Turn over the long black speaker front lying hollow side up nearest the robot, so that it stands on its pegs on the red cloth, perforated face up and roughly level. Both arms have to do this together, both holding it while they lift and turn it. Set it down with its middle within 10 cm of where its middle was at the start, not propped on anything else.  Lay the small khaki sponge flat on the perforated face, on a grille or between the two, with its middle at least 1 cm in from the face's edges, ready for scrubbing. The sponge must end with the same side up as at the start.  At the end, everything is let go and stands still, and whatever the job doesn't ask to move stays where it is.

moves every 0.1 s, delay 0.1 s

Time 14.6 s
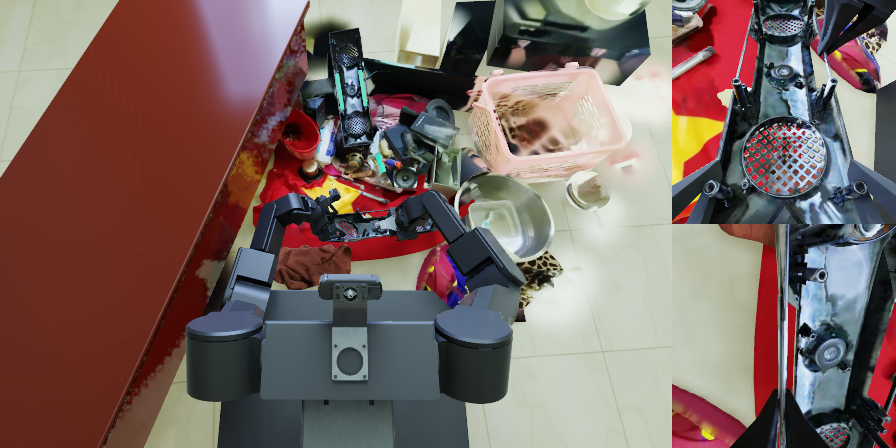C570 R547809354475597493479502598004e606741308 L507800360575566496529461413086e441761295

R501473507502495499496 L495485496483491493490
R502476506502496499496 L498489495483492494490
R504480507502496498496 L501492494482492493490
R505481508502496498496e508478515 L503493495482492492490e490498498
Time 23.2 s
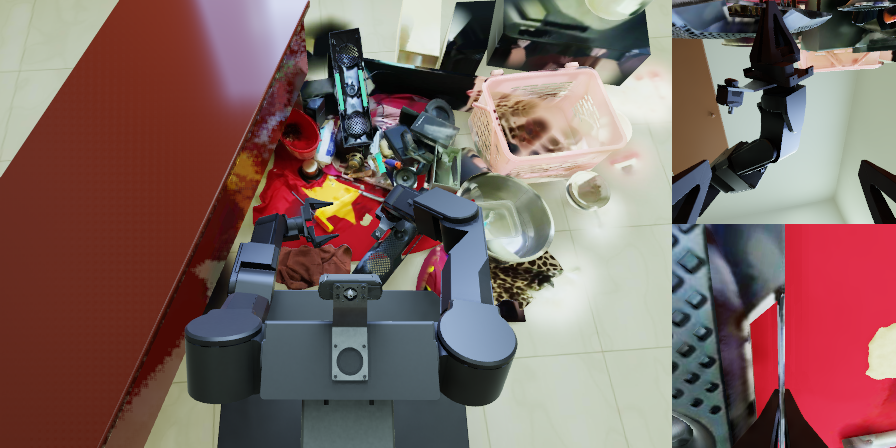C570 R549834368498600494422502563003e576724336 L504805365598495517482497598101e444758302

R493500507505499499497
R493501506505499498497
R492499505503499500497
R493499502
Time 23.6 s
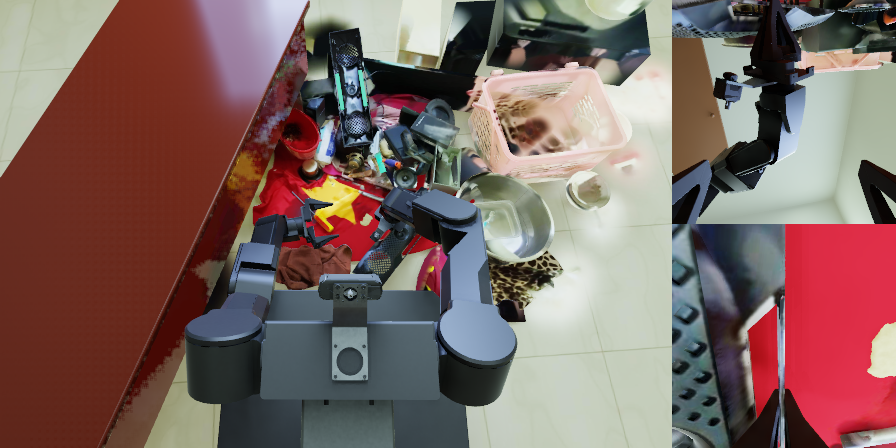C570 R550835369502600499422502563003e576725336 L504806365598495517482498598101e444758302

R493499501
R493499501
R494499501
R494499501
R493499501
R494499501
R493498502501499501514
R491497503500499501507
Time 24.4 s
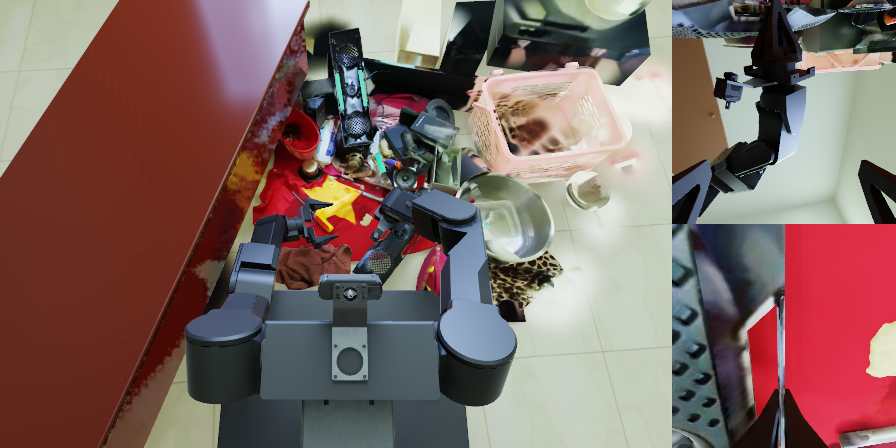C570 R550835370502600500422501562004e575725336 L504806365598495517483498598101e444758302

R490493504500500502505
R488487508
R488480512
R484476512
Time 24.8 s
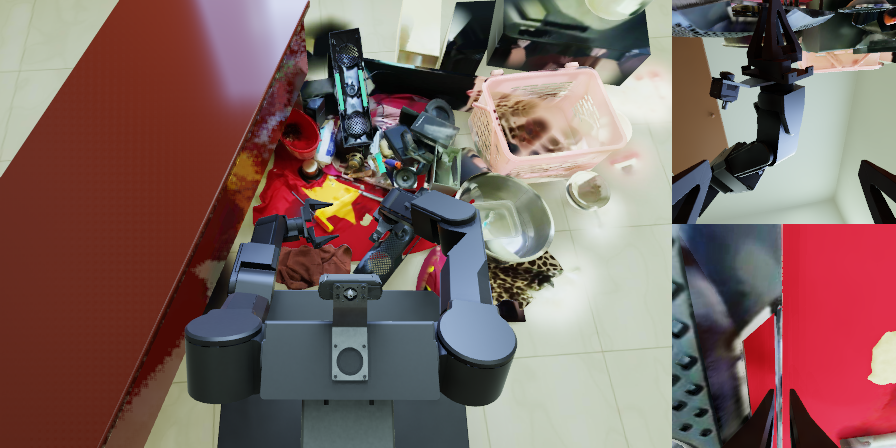C570 R549835368502600498422503562009e575725336 L504806365598495517483498598101e444758302

R482466518502506503500
R481460521502513504500
R482466519503517505500
R486475515503519505500
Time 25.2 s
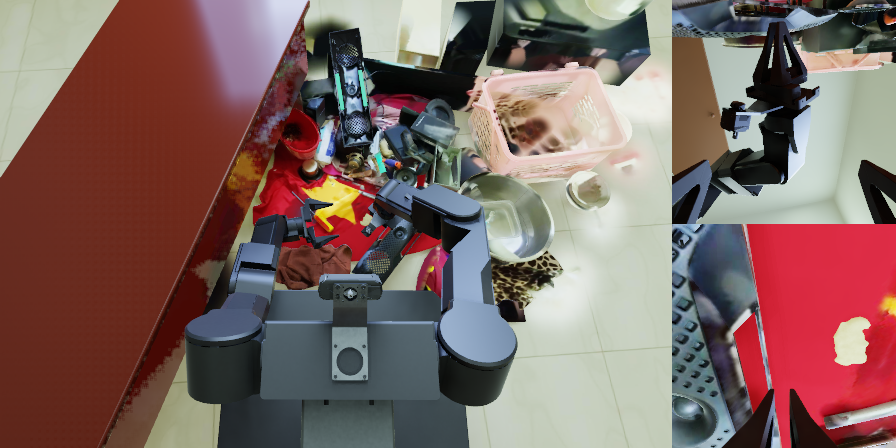C570 R544826370502600498430503571009e577723337 L504806365598495517483498598101e444758302

R489483510501520506500
R491488505500520505500
R493492503500520504500
R493491506500521505500
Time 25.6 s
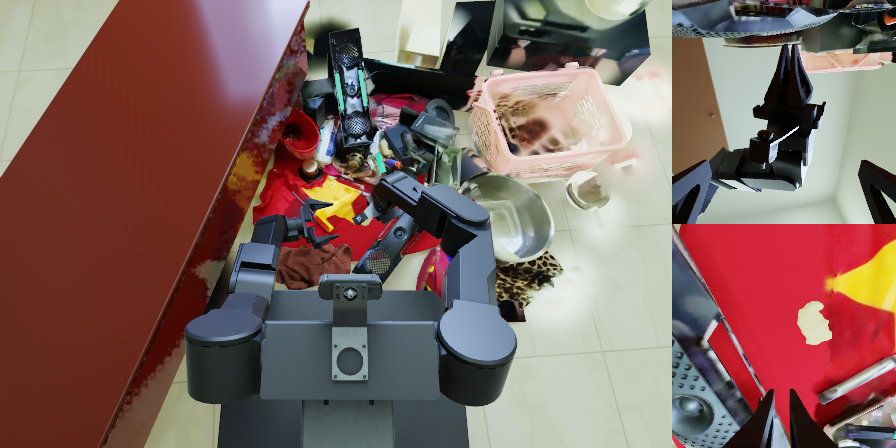C570 R539821372498600500454499589009e582726334 L504806365598495517483498598101e444758302

R496492507500521505500
R499493508501521504500
R500495506501522503500
R498496505500521504500
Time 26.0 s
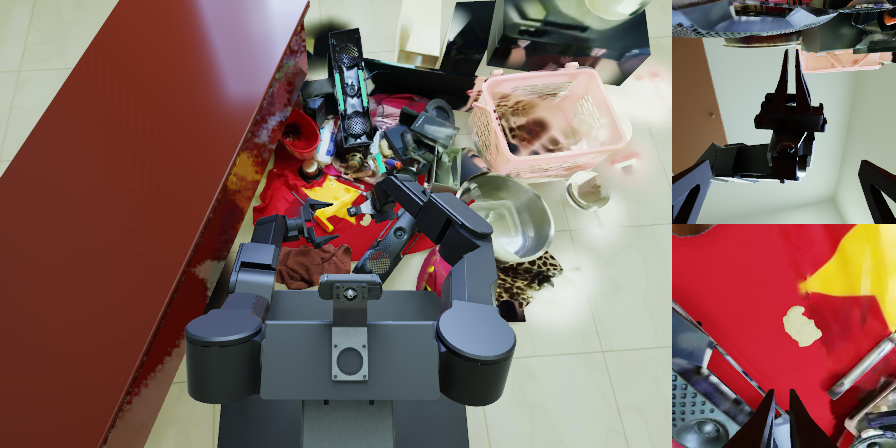C570 R538820373496600502481498598009e585732329 L504806365598495517483498598101e444758302

R495496505500520505500
R494494507501520504500e504516485
R493494507501520504500e503517484
R487494505501520506500
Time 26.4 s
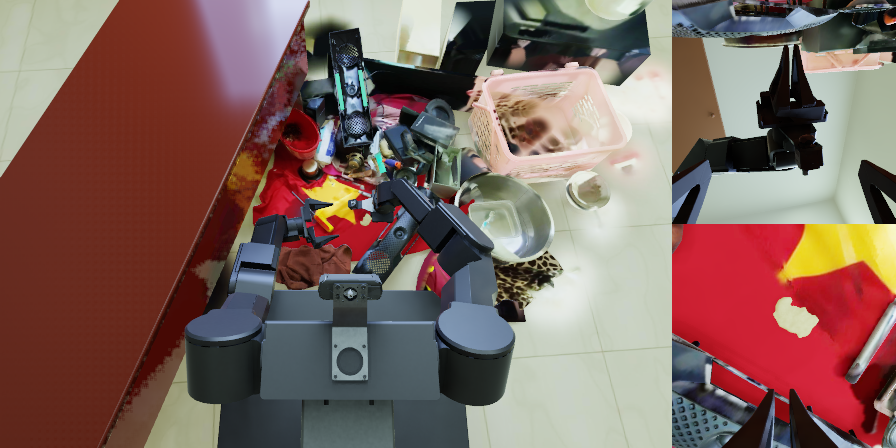C570 R539822373495600502511498599009e587738322 L504806365598495517483498598101e444758302

R485494506502519506500
R482493507502518506500
R482494506502518506500
R482494506502519506500
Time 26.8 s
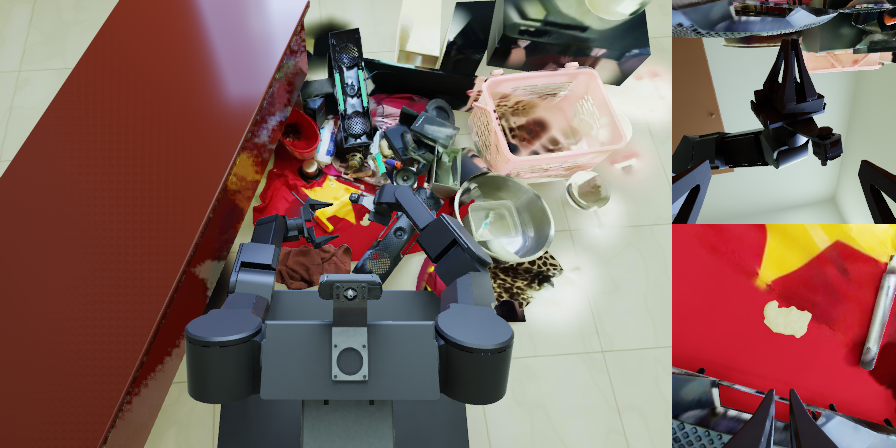C570 R538823373493600505538498593009e587744316 L504806365598495517483498598101e444758302

R483494506501519506500
R483495507501518506500
R485493508502510505500
R487491507502503504500
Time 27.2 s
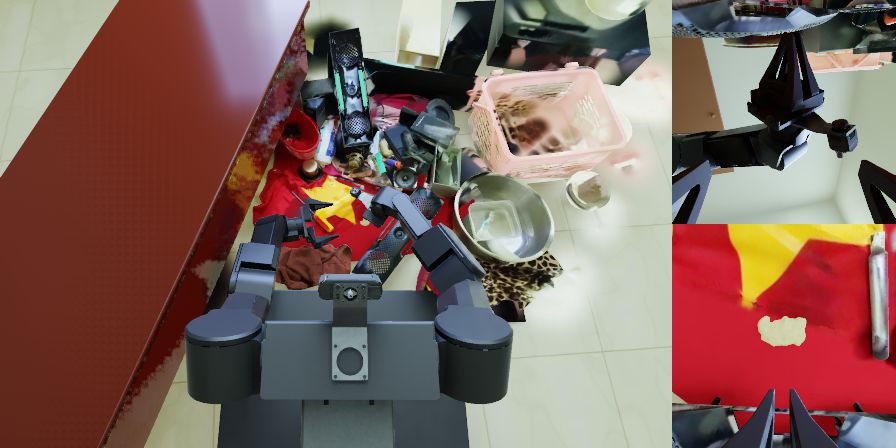C570 R535825372491599506558500581009e585749312 L504806365598495517483498598101e444758302

R491490508502501503500
R492489509502500503500
R491490509502500503500
R492490509502500503500
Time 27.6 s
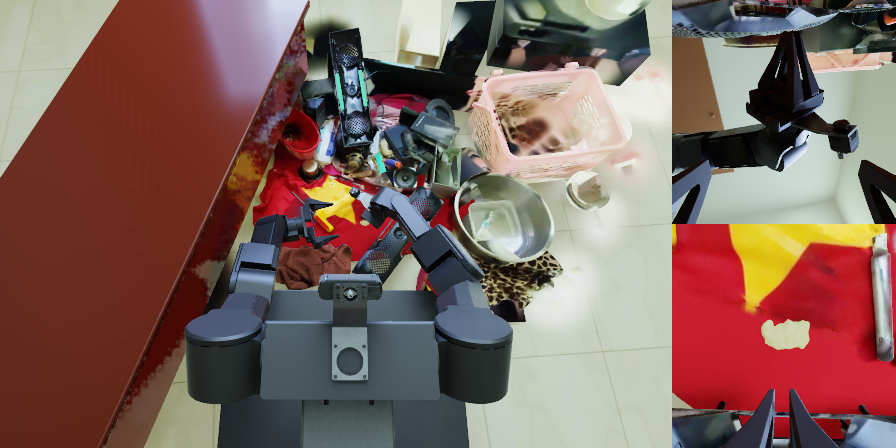C570 R535825372491599506558500581009e585749312 L504806365598495517483498598101e444758302

R493491508
R496493505
R497495505
R499496505
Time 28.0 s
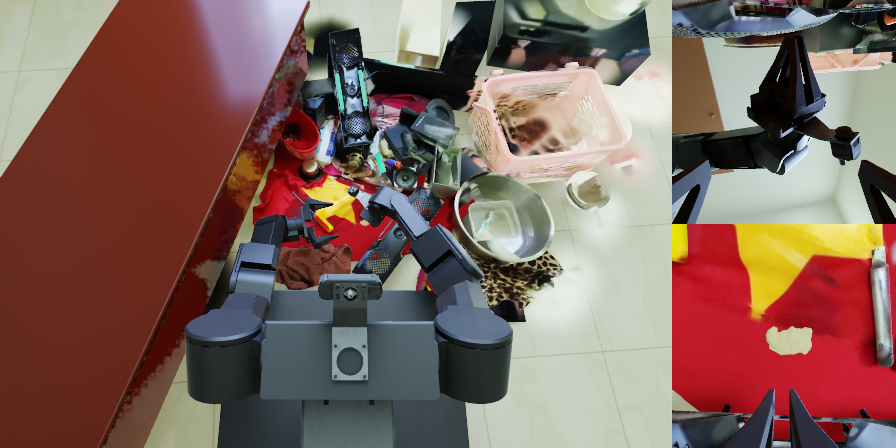C570 R533823373489599507558501581009e584749312 L504806365598495517483498598101e444758302

R500498503
hold
hold
hold
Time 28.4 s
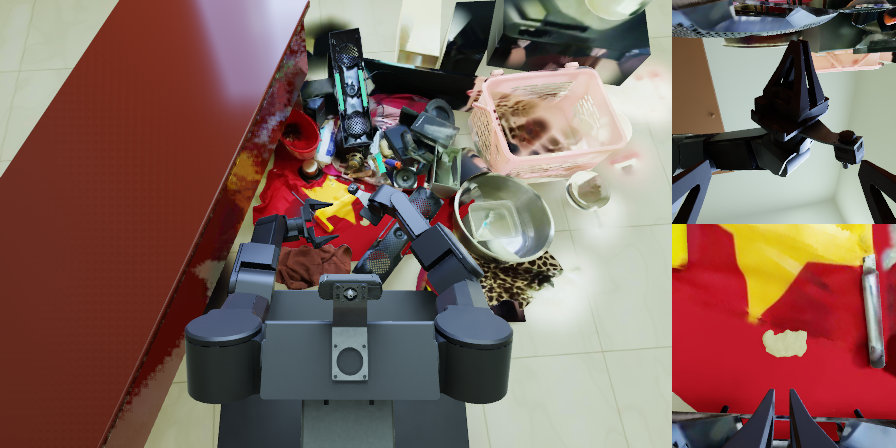C570 R533823374489599508558500581009e584749313 L504806365598495517483498598101e444758302

R496514504502500502540
R492525508503500504540
R499525504500500500540
R505525499498500498525
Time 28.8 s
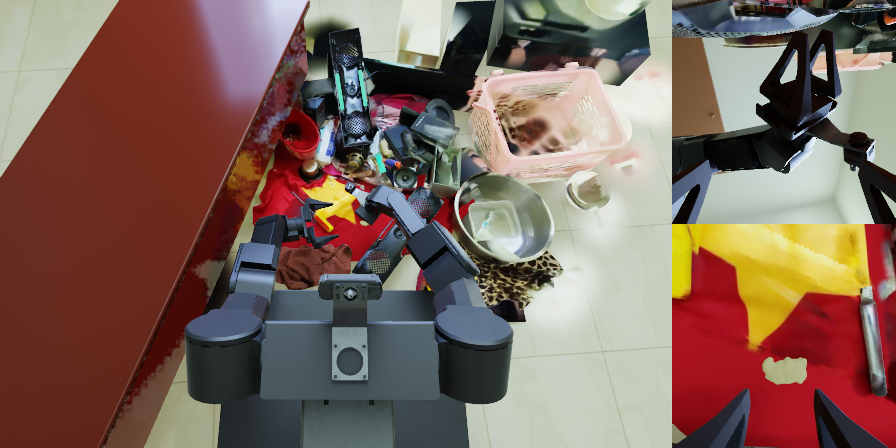C570 R528827377482598512558501581054e581748314 L504806365598495517483498598101e444758302

R508524499500500498514
R508523499499501497500
R505520497499500497500
R506515498499500497500
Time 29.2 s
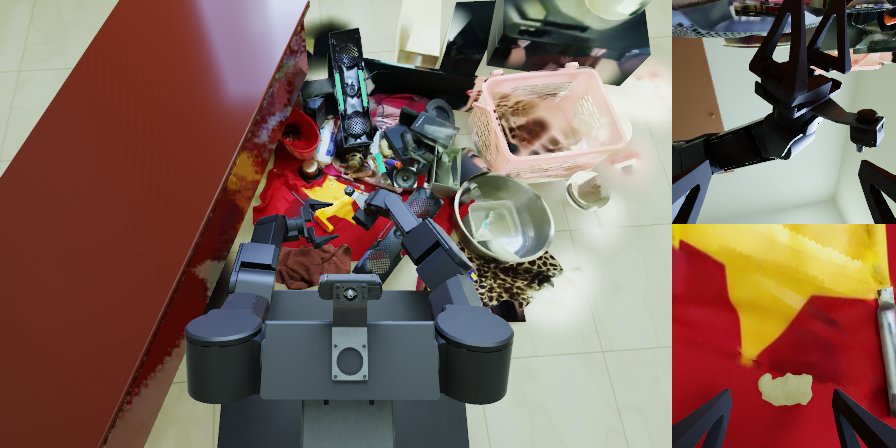C570 R528834378481597513558501581067e577747317 L504806365598495517483498598101e444758302

R507513498499500497500
R508512499
R507512498499499497500
R506512498
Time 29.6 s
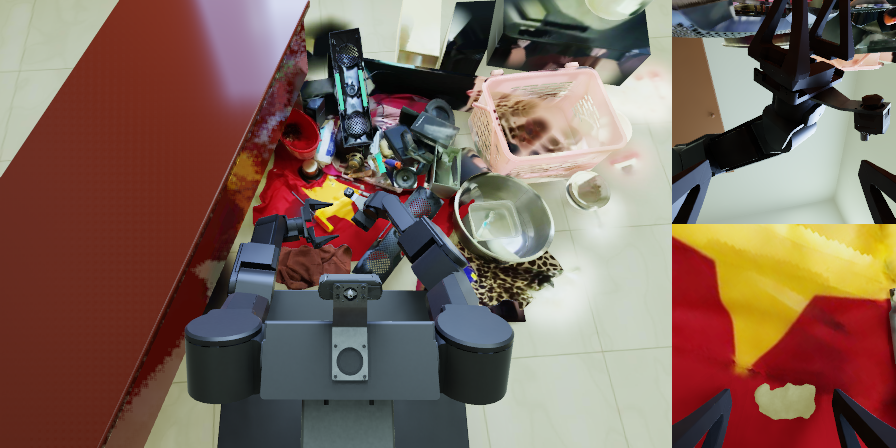C570 R528837378481597513559501581067e574747319 L504806365598495517483498598101e444758302

R507512498
R508510498499500497500
R508507497499500497500
R507505498
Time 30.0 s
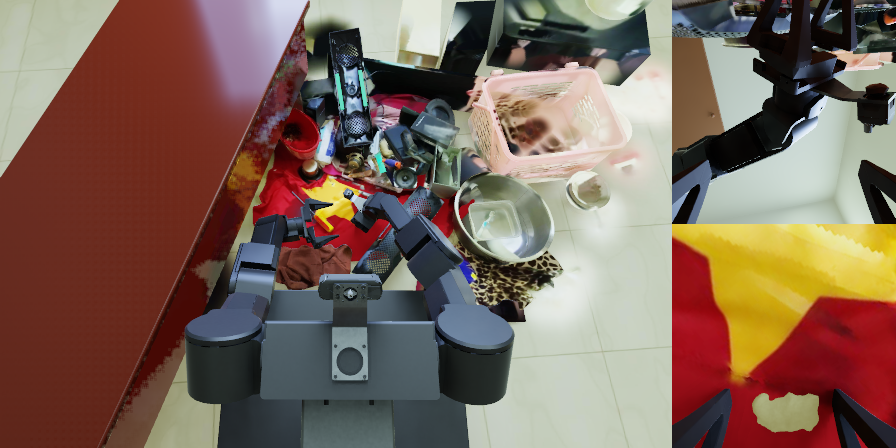C570 R528839378481597512559501581067e571746320 L504806365598495517483498598101e444758302

R507504498
R507504498
R506503499
R505503499
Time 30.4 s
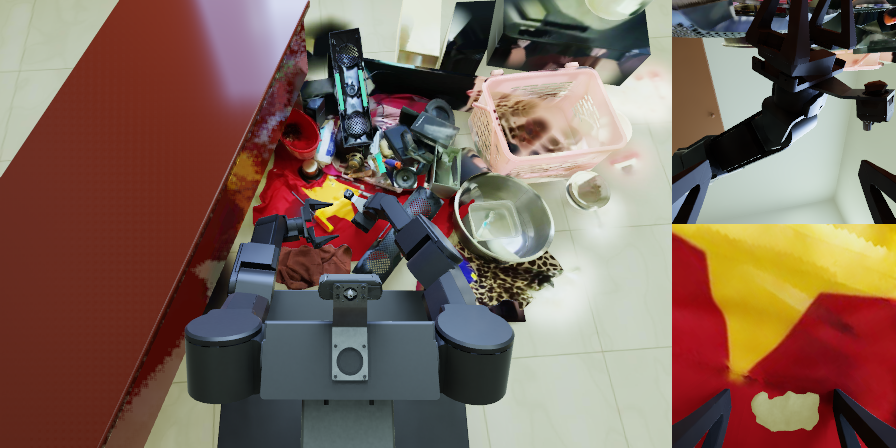C570 R528839377482598512558501581067e571746320 L504806365598495517483498598101e444758302

R504502499
hold
hold
hold
R500500500500500500460
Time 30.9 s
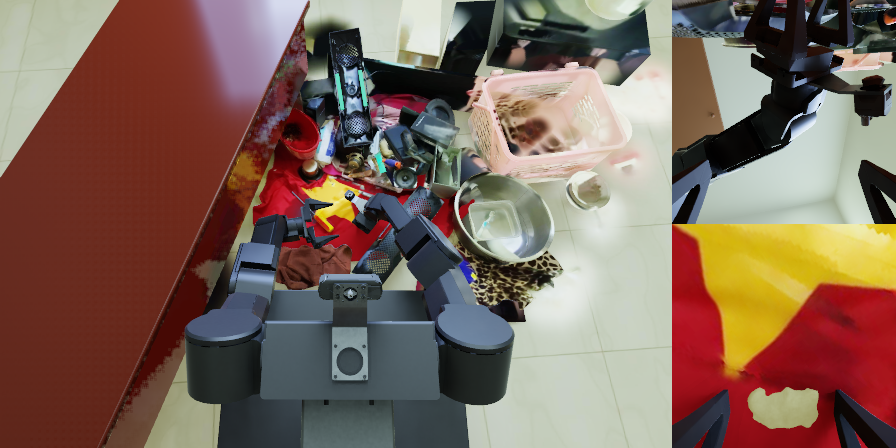C570 R529840377483598512558500581067e571746320 L504806365598495517483498598101e444758302

R500500500500500500460
R500500500500500500460
R501500500500500500465
R501500500500500500465
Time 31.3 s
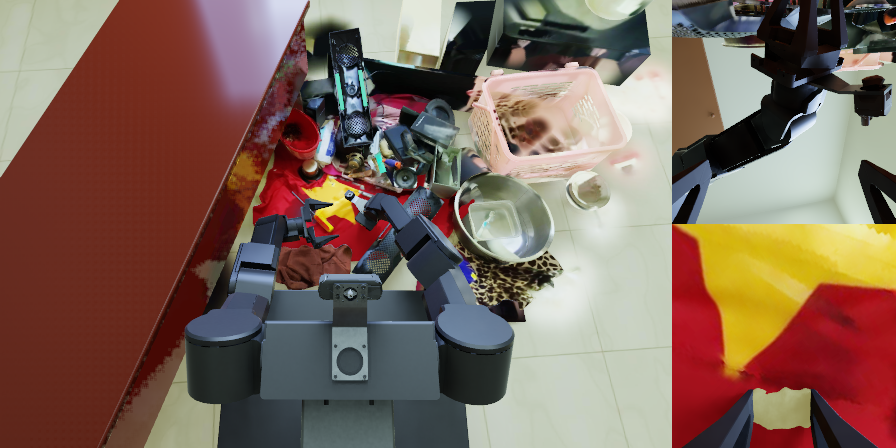C570 R529840377483598512558500581036e571746320 L504806365598495517483498598101e444758302

R500500500500500500465
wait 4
R497480504
R494460507
R496445513503500505490
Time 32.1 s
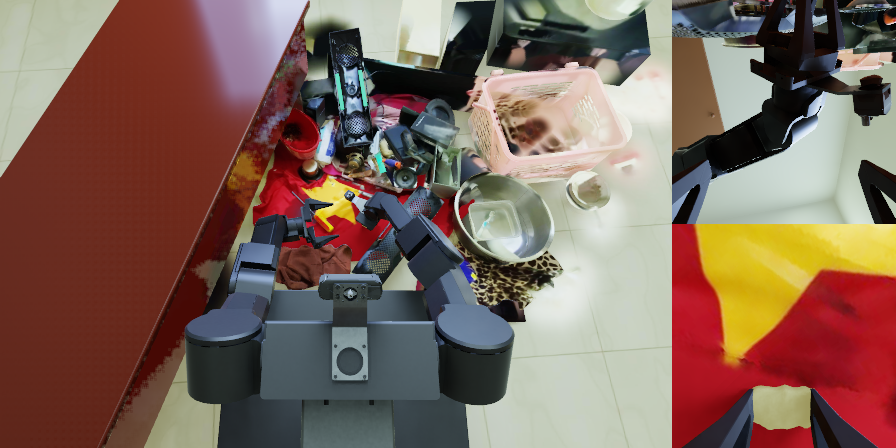C570 R530834378487599509558500581036e575746319 L504806365598495517483498598101e444758302

R507448509503500504490
R522464504503500503490
R529476501502500503490
R529485498
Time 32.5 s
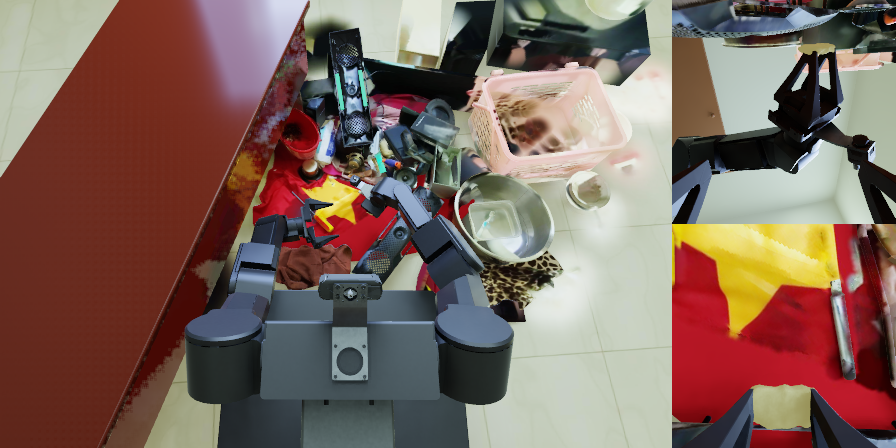C570 R537819381484598512557499582036e586745315 L504806365598495517483498598101e444758302

R532490498
R533492498
R534495497
R536497498
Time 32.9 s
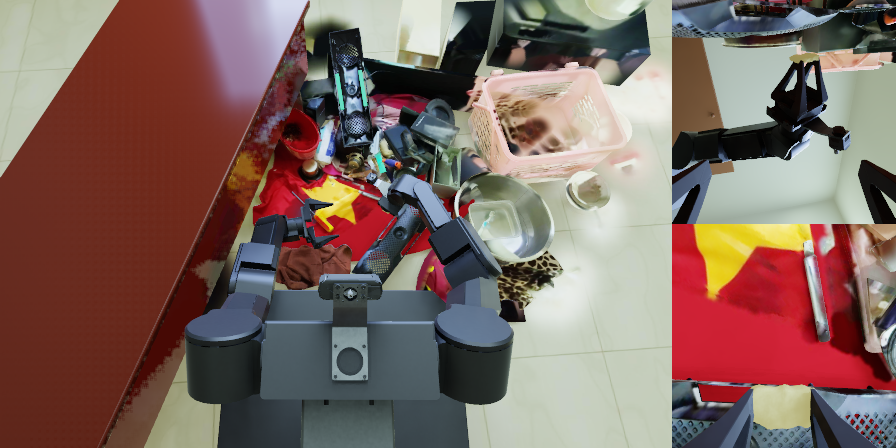C570 R550815381485598512557499582036e595743313 L504806365598495517483498598101e444758302

R535499497
R534500498
R534504498
R529507499
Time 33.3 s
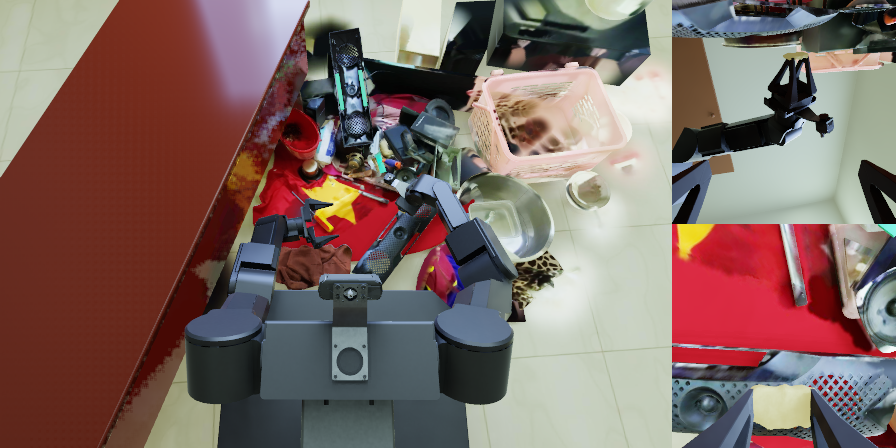C570 R560815380483598513556499583036e602741311 L504806365598495517483498598101e444758302

R527510498
R525508499
R521504501
R515505502
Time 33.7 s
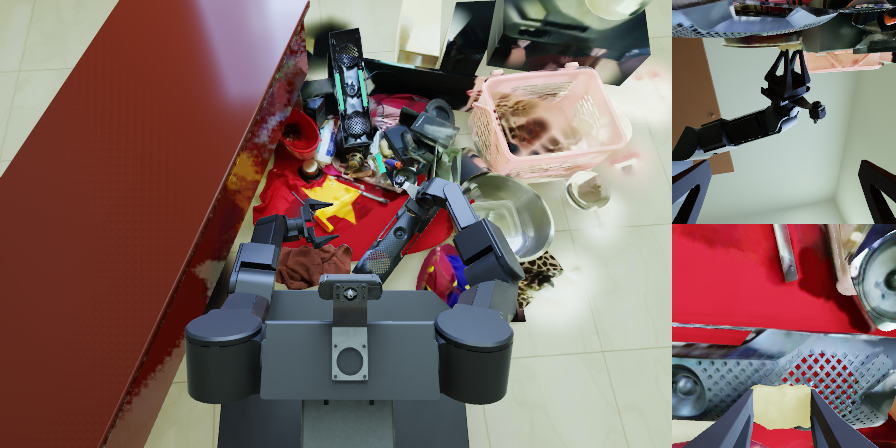C570 R568818380482598512557500582036e605739310 L504806365598495517483498598101e444758302

R509508500
R507510499
R505509499
R504508500
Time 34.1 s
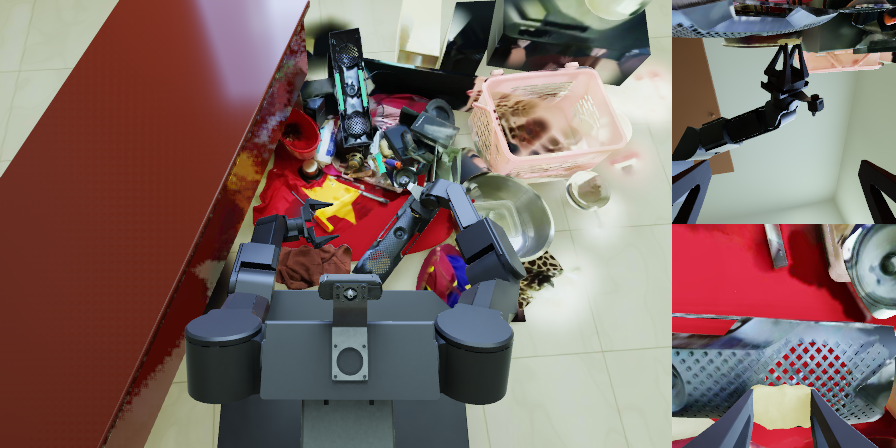C570 R571820380483598512558500582036e605739311 L504806365598495517483498598101e444758302

R502508501
R500507501
R498504500
R498501500
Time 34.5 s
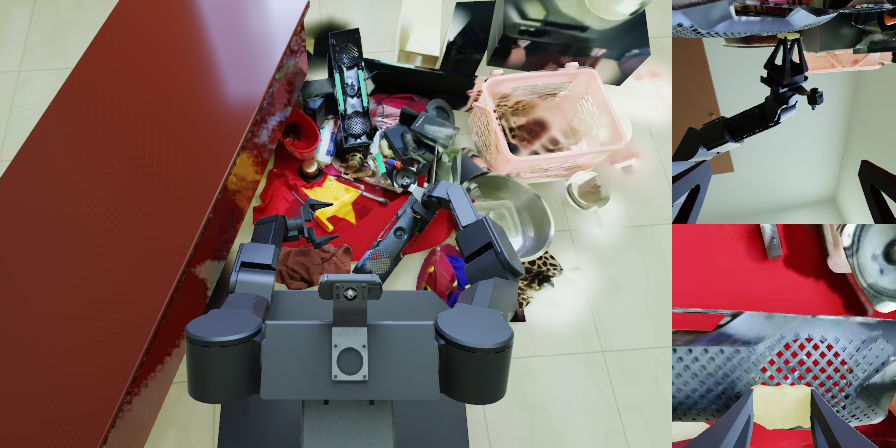C570 R572823380483598512558500581036e604738312 L504806365598495517483498598101e444758302

R497500501
R497500501
R497500501
hold
hold
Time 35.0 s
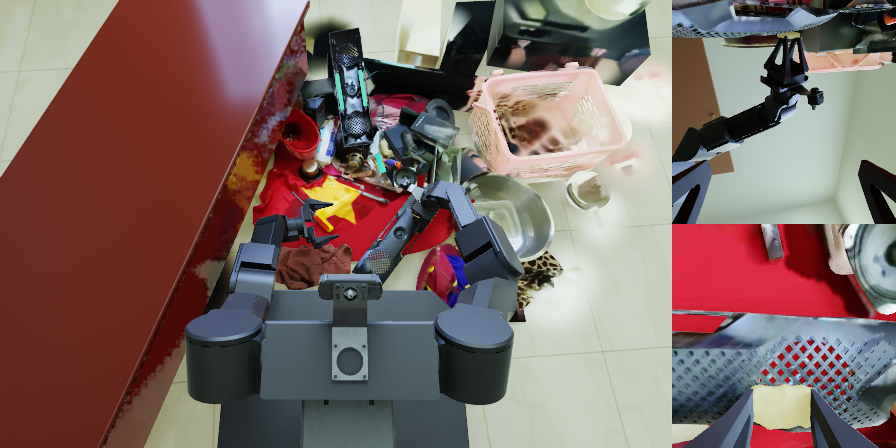C570 R571823380483598512558500581036e604738312 L504806365598495517483498598101e444758302

hold
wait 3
R500500500500500500525
R500500500500500500525
R500500500500500500523
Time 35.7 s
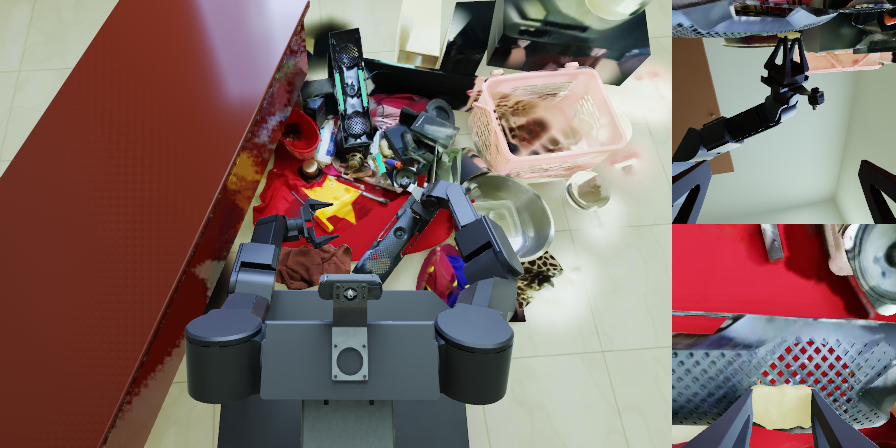C570 R571823380483598512558500581055e604738312 L504806365598495517483498598101e444758302

R500500500500500500505
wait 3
R500499500
R500498500
R500480500
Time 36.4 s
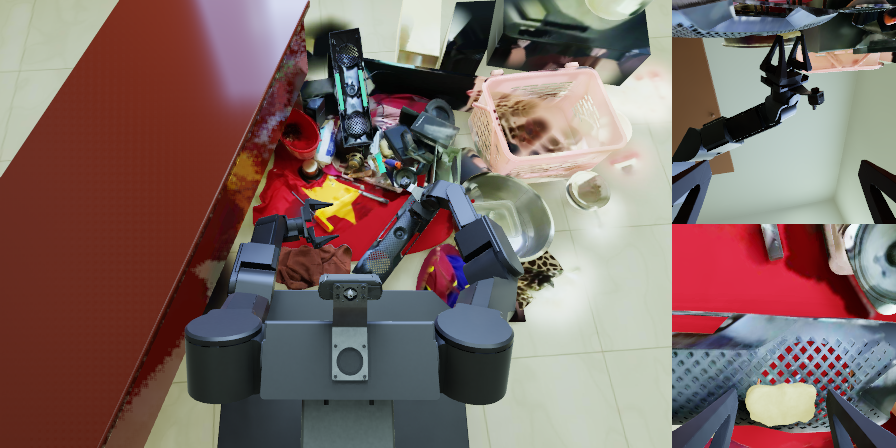C570 R572823380483598512558500581059e604738312 L504806365598495517483498598101e444758302

R500463499
R501449502504499502500
R507450498503499501500
R505471495
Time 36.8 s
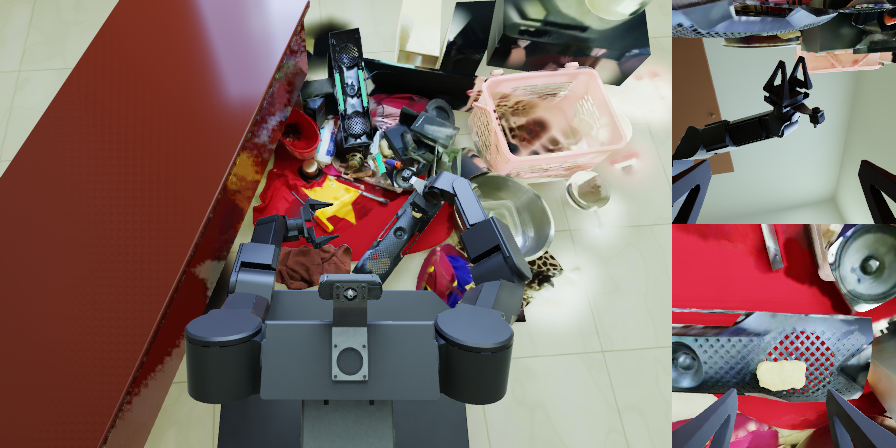C570 R572807380484598510559501581059e609737309 L504806365598495517483498598101e444758302

R500488498
R499500496
R500501495
R500501495
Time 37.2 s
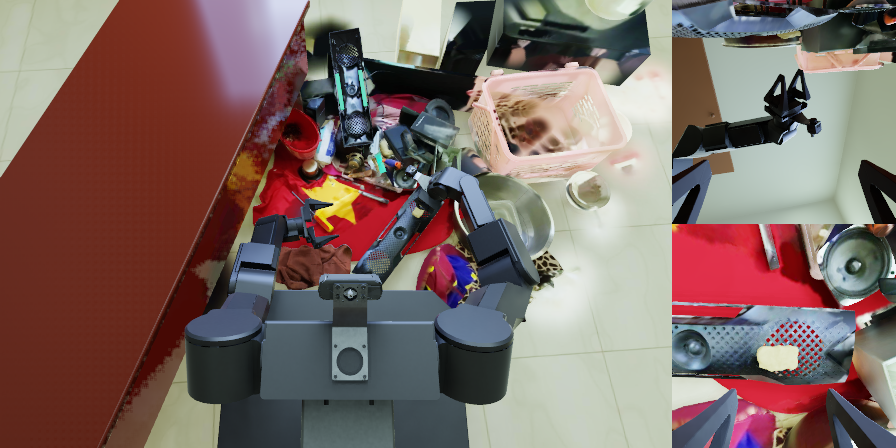C570 R573804380484598512558500581059e611736307 L504806365598495517483498598101e444758302

R500501495
R500500497
hold
R502499500
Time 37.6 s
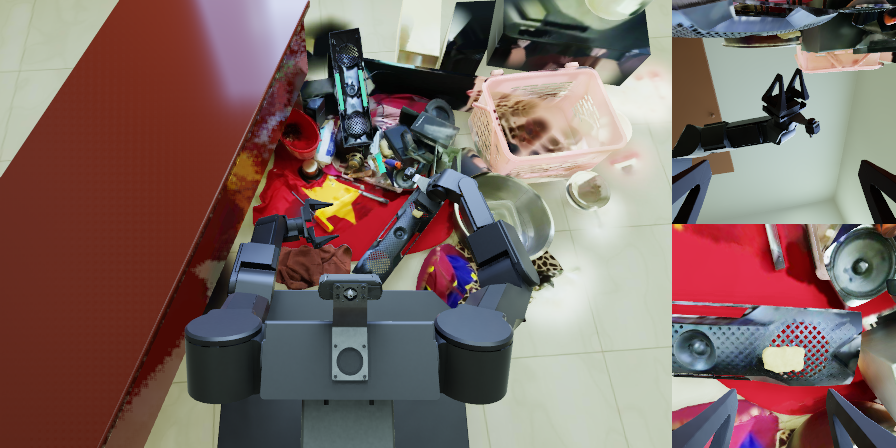C570 R572804379483598512558500582059e612737307 L504806365598495517483498598101e444758302

R502500500
R502500499
hold
hold
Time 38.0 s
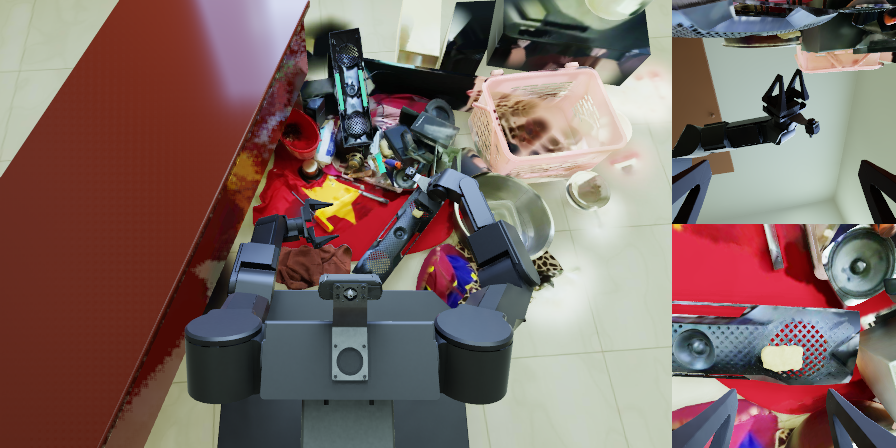C570 R573804379483598512558500582059e612737307 L504806365598495517483498598101e444758302

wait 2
R495501499500492499460
R490501498501485498460
R490503498501482495469
R488499502501481495490
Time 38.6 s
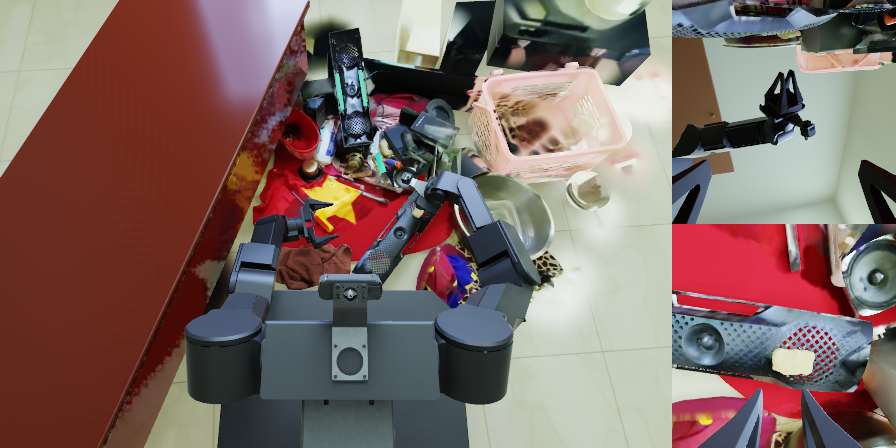C570 R569805377483598509543499590014e611736308 L504806365598495517483498598101e444758302

R489500502501481495500
R487502501500482496500
R486504499500482496500
R485503500500482496500
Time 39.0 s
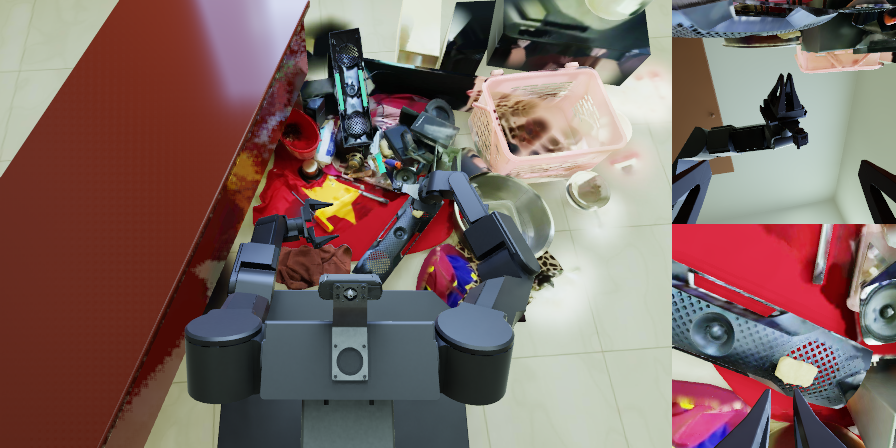C570 R566805376485599507521496598015e610733313 L504806365598495517483498598101e444758302

R486502500500482496500
R486502502501481495500
R486503501501481495500
R485503501500481496500
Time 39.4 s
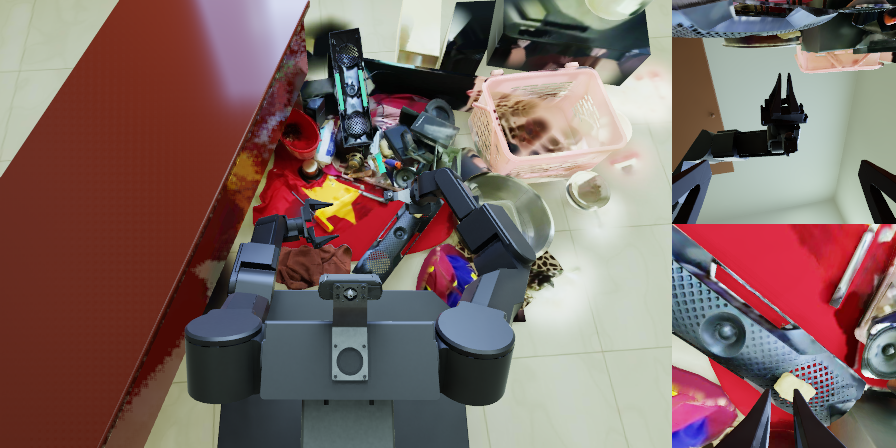C570 R561807374488599504491495599015e606729319 L504806365598495517483498598101e444758302

R485502500500481496500
R485501501501481495500
R486503501502481495500
R484503500501480496500
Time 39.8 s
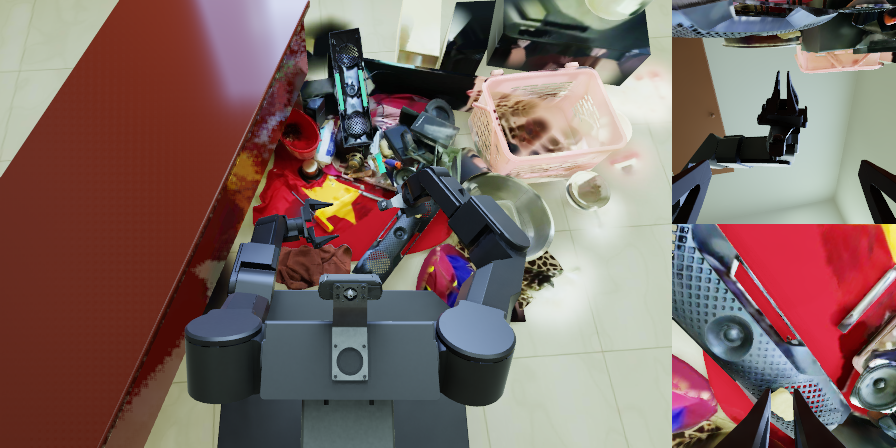C570 R557809373492600501467496594015e602726325 L504806365598495517483498598101e444758302

R481502500501479496500
R481502501502479496500
R481505500502479496500
R483507499502479496500
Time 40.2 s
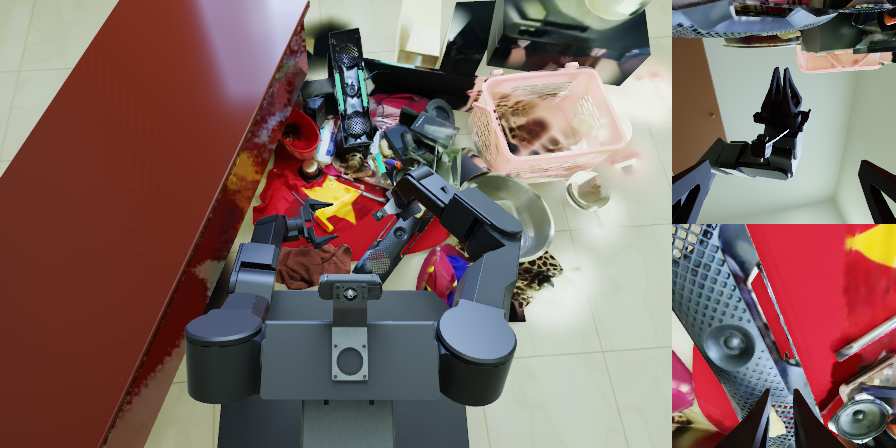C570 R553812371495600500445498584015e597722330 L504806365598495517483498598101e444758302

R484514499502479496500
R485519499502479496500
R491513500501487496500
R499513502501495496500
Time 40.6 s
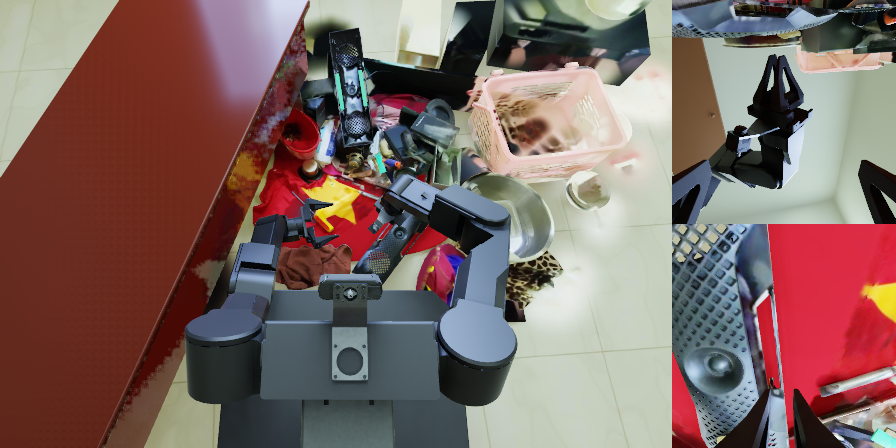C570 R546818368497600500425498566015e590721334 L504806365598495517483498598101e444758302

R505514508502499497500
R508517506501499497500
R503515503500499497500
R502514500500499497500
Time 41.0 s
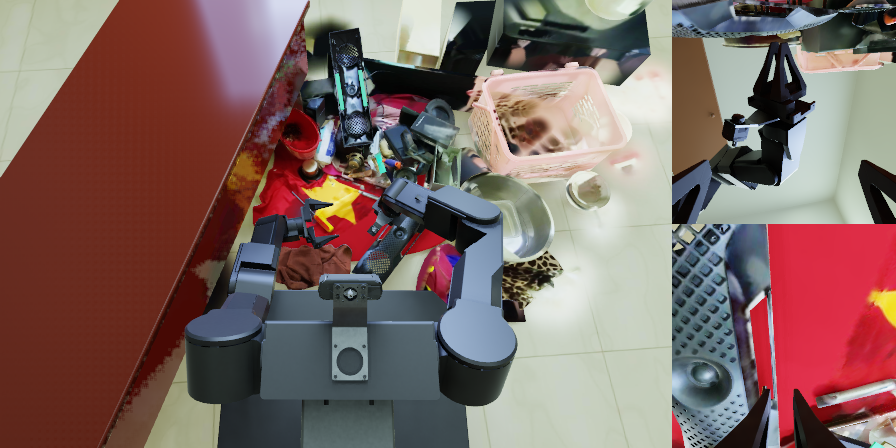C570 R546823370498600501423498563015e586722335 L504806365598495517483498598101e444758302

R503513500
R504511501501499498500
R504510502
R503510501500498497500
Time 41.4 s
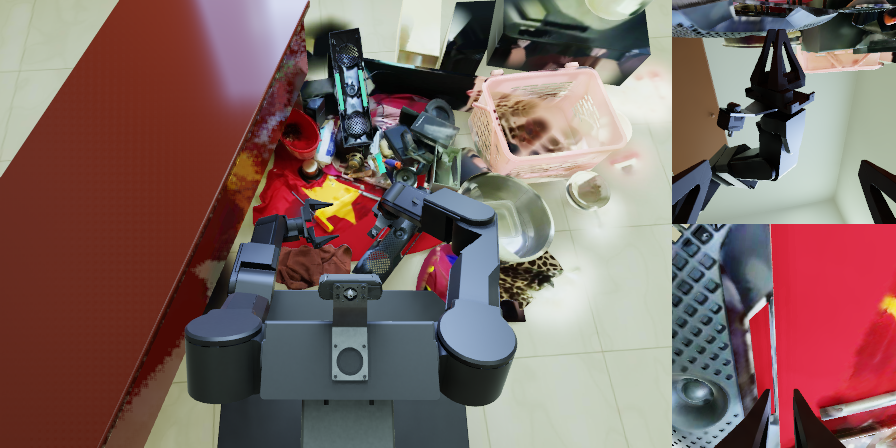C570 R547826369498600501422498563015e583724335 L504806365598495517483498598101e444758302

R501510501500498497500
R500506502
R502503502
R504502502
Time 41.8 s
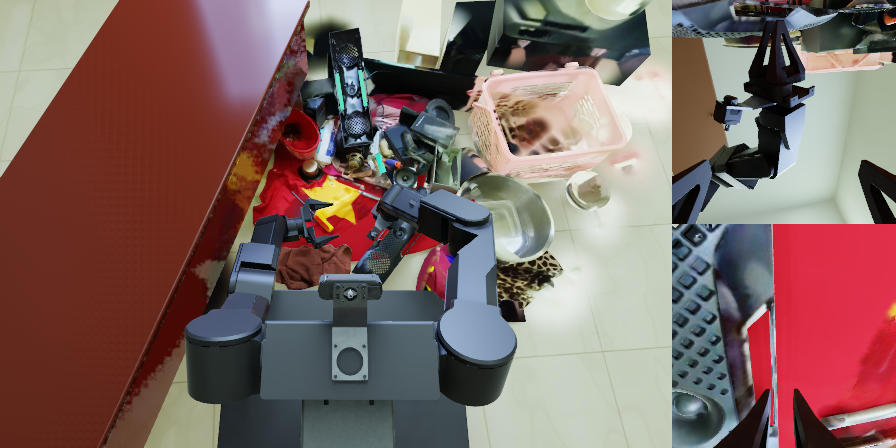C570 R546828369499600501421499562015e582724335 L504806365598495517483498598101e444758302

R503502502
R503502502
R503502502
R502502502
hold
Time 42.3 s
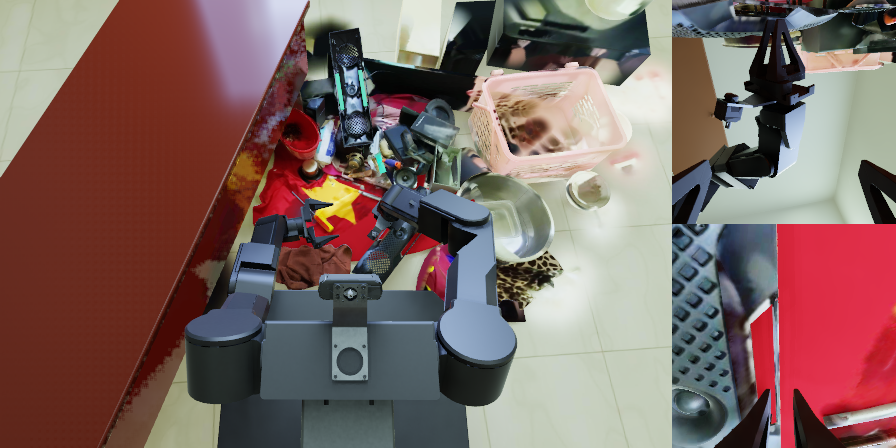C570 R547829369500600501421500562015e582724335 L504806365598495517483498598101e444758302

hold
hold
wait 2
R500504499
R500507499
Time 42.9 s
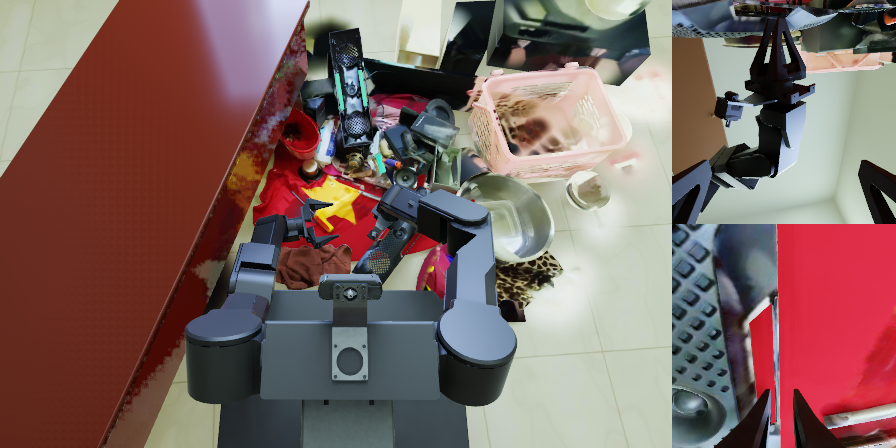C570 R547829370501600502421500562015e581725335 L504806365598495517483498598101e444758302

R501507498
R501507499
R502507501
R501507500
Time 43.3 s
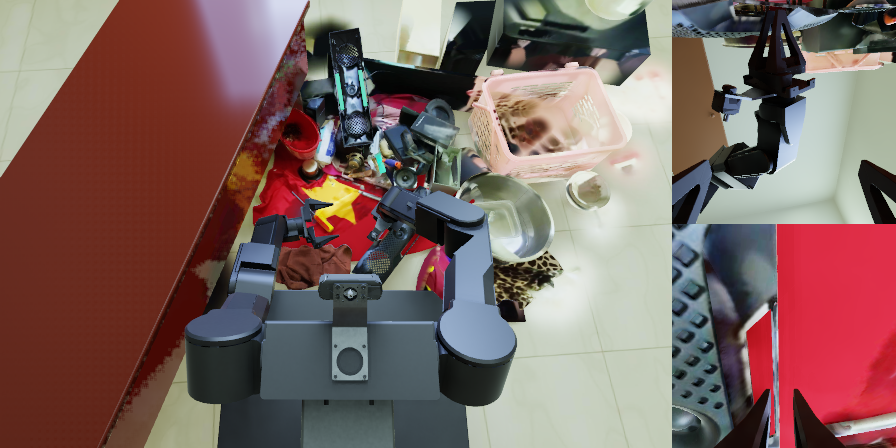C570 R547831369501600501421500561015e579726335 L504806365598495517483498598101e444758302

R501507498
R501507499
R501504500
hold
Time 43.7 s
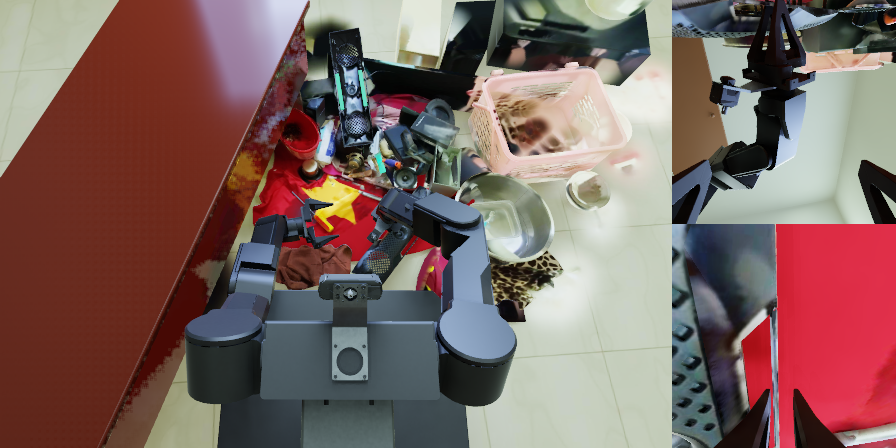C570 R547834369501600501421500561015e577727334 L504806365598495517483498598101e444758302

hold
hold
R501500500500500500485
R501500500500500500485
